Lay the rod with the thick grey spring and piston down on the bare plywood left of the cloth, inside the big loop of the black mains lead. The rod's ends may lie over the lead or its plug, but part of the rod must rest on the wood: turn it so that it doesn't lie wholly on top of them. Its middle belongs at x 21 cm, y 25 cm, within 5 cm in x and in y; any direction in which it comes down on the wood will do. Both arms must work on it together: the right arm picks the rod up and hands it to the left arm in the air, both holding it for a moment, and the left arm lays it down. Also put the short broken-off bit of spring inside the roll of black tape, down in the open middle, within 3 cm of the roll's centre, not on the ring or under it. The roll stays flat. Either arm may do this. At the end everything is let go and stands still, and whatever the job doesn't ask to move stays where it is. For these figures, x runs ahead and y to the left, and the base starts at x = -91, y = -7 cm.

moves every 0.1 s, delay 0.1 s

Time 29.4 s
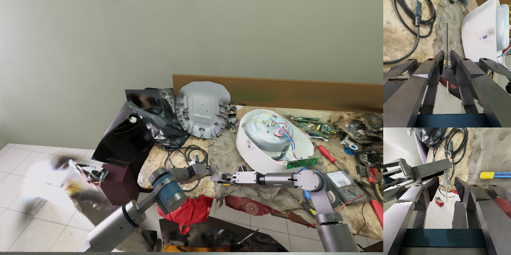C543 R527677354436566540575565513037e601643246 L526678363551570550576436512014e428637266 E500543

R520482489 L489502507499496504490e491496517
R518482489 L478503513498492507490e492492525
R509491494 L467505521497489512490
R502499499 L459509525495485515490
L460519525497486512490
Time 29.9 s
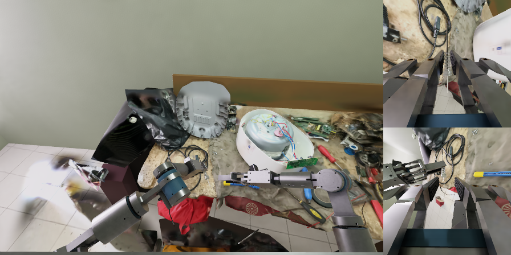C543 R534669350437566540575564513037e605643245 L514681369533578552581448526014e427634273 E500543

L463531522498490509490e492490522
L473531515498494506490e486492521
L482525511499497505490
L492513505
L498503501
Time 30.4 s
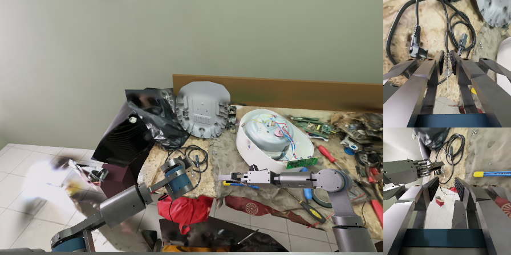C543 R534669350437566540575564513037e605643245 L500694378515584553583460539014e427630281 E500543

hold
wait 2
L501502500
L502503500
L502502500500499499490
L502503500e496498506
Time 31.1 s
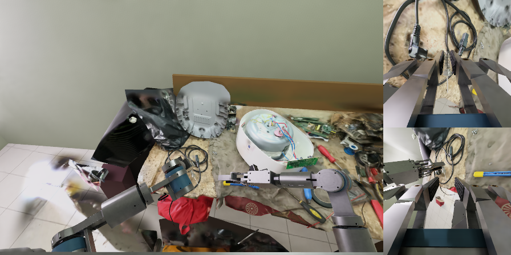C543 R534669350437566540575564513037e605643245 L500694378515584553583460540014e427629281 E500543

L502503500e496497508
L501502501
L502502501
L502503501500499500490
L502503500
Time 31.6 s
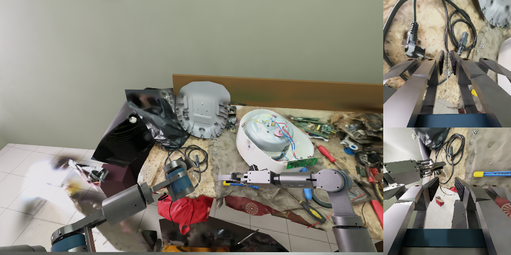C543 R534669350437566540575564513037e605643245 L501696378515583553582460540014e427628283 E500543

L502503500
L502503500
L501502500
L500503500
L500504500
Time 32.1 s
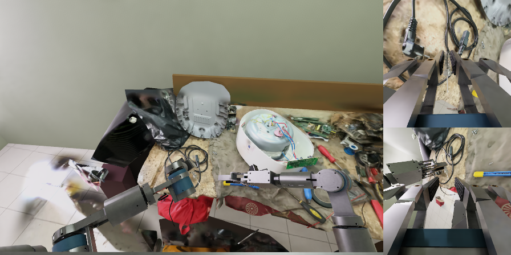C543 R534669350437566540575564513037e605643245 L502697378515583553582460541014e428628283 E500543

L500504500
L500504500e498499504
L500504500e498499504
L500502501
L500503500
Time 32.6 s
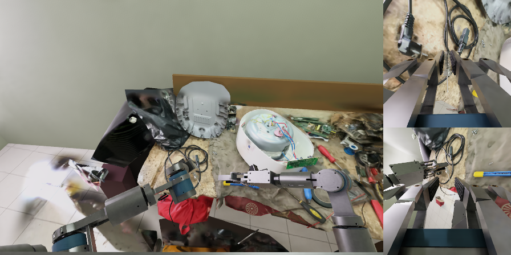C543 R534669350437566540575564513037e605643245 L503698378515583553582459540014e427628283 E500543

L500504500
L500504500
L500504500
L500504500
L500504500
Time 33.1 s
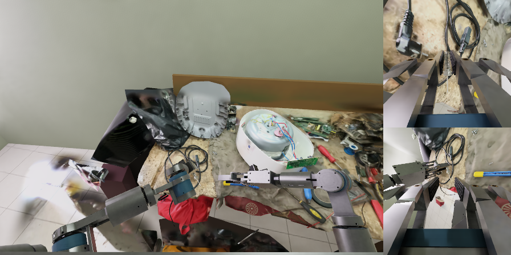C543 R534669350437566540575564513037e605643245 L503700378515583553582459540014e427628283 E500543

L500503500
L500503500
L500503500
L500500500
L500500500
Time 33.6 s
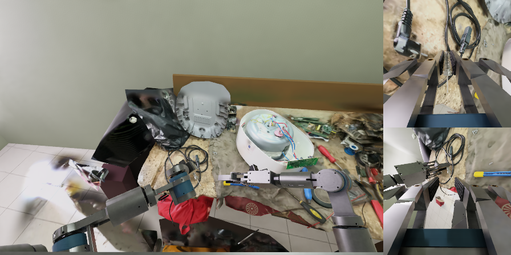C543 R534669350437566540575564513037e605643245 L503700379515583554582459540014e427628283 E500543

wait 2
R503503503497503498500 L500501500500500500514
R505505505494507495500 L500500500500500500511
R508507510492512492500 L498490493500500500509
R509509512490515491500 L496481487
R510509513490516490500 L492468481
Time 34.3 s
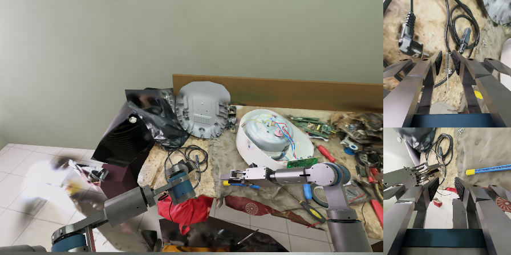C543 R537673352448575540581558494037e602642251 L502697377515583554582459541023e426629282 E500543

R510509514490516489500 L488457476
R509510514489516489500 L483454479
R509509514489516490500 L480455484
R510509513489516490500 L484465490e498502497
R510509513488516489500 L488476493e501502498
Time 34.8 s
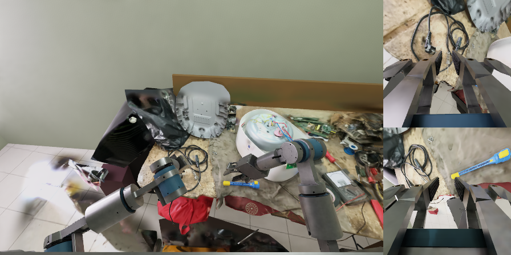C543 R544679359477591535582537458037e590637267 L495675367515583554582459541023e422631280 E500543

R509509513489515489500 L494489496
R508509513489516490500 L499497499
R508510512489516490496
R509510512489516489500
R510518515491512492500
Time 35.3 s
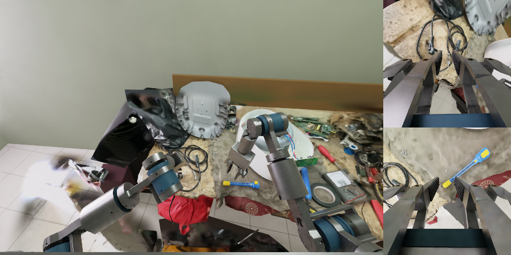C543 R549684364501598519571513430037e578627284 L492671366515583554581459541023e422632280 E500543

R512525518495507495500
R511526515498504498500
R508523511
R504513506
R501503502
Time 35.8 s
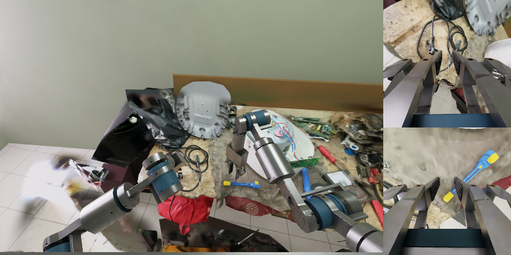C543 R554697371511599509561500421034e574617293 L492671366515583554581459541023e422631280 E500543

hold
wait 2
L505508503497502500500
L510517506495504499500
L517526511492505498500
L522534514488507497500
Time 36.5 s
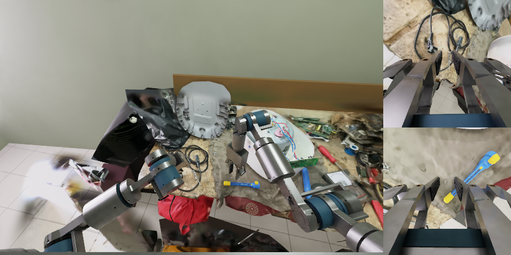C543 R554697372511599509561500421034e574617294 L495677367517586548583461540023e422630282 E500543

L521535516492505497500e504482523
L517535516496502499500e502485519
L512526512
L506519510
L504509505
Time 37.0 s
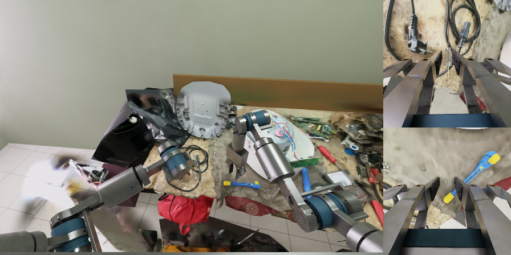C543 R554697372511599509561500421034e574617294 L503694374521590537585464539023e425623290 E500543

L501503501e496499503
Le496499503
hold
hold
hold
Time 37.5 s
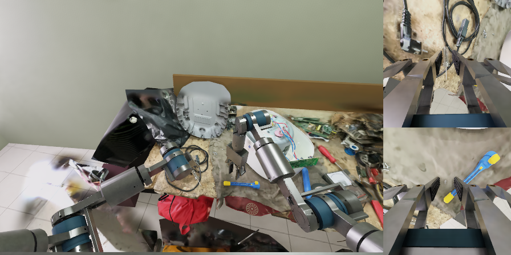C543 R554697372511599509561500421034e574617294 L504695375522590537585463538023e426622291 E500543

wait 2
L500501501
L499503501500500499500
L499503501
L498504501499499499500
L499504501e495496506
L500503501e495496506
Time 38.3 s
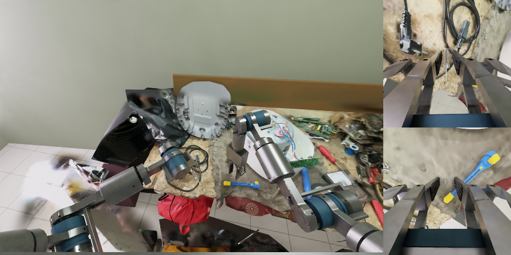C543 R554697372511599509561500421034e574617294 L504696376523590537584462539023e425622291 E500543

L500502502
L500503501
L501503501
L501503502
L501504502
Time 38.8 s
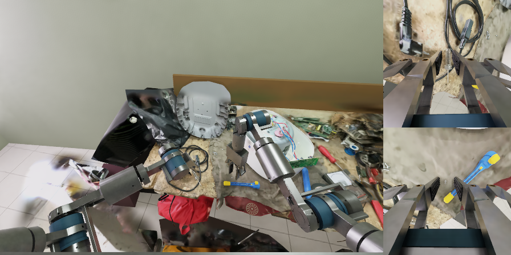C543 R554697372511599509561500421034e574617294 L503698376523590537584463539023e424621292 E500543

L501503501
L501502501
L501503501
L501504501
L501504501
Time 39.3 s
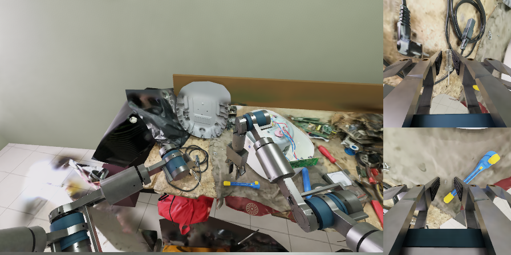C543 R554697372511599509561500421034e574617294 L503700377523590537584463539023e424621293 E500543

L501503502
L501502502
L500500500
L500500500
hold
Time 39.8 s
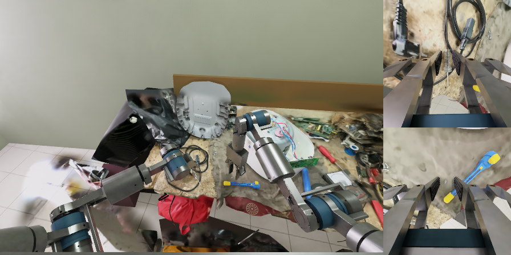C543 R554697372511599509561500421034e574617294 L504700377523590537584462539024e425621293 E500543

hold
L500501501500500500492
L500502501500500500492
L501501500500500500485
L501500500500500500490
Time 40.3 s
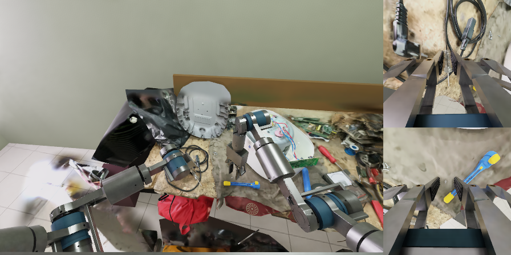C543 R554697372511599509561500421034e574617294 L504701377523590537584463540016e425621293 E500543

L500501500500500500492
L500501500500500500492
L500500500500500500492
L500496500
L500493500
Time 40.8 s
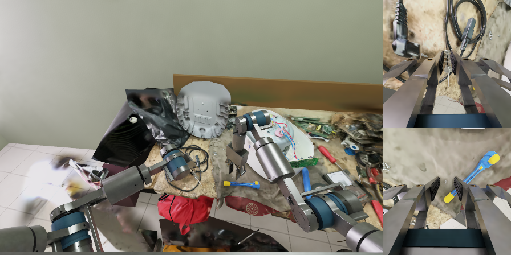C543 R554697372511599509561500421034e574617294 L504701377523590537584463540015e425621293 E500543

L500496500
hold
hold
hold
L498500500499499500490
L497500500499498499490
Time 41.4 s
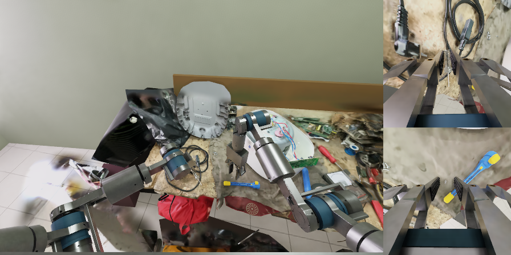C543 R554697372511599509561500421034e574617294 L504699377523590537584463540015e425620293 E500543

L497500501499497499490
L497501501499497499490
L497501501499498499490
L497501501498497499490
L497501500498497499490e497496505
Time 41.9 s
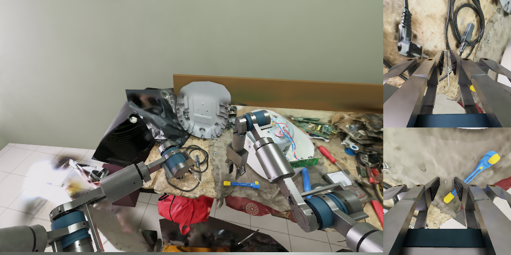C543 R554697372511599509561500421034e574617294 L503699378523590536581462544015e425620293 E500543

L497501500499497500490e496497505
L497501501499498500490
L499502500
L500503500
L499504501
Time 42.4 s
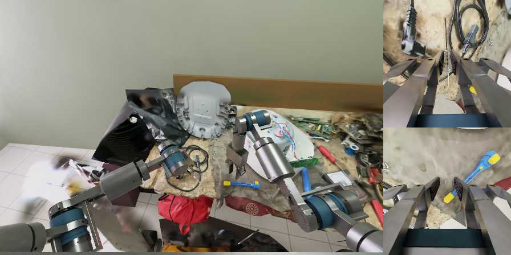C543 R554697372511599509561500421034e574617294 L502700378522591535579462548015e424619294 E500543

L499503500
L500502500
L500502500
L500502500
L501503500
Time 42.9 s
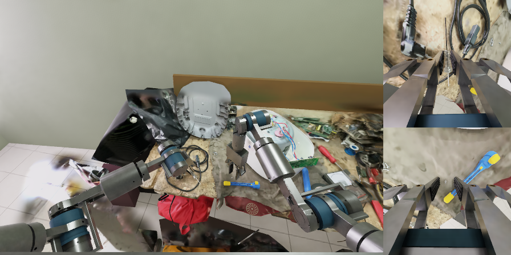C543 R554697372511599509561500421034e574617294 L502700378522591535579462548015e424619294 E500543

L501503500
L500503500
L500500500
L500500500
L499501500
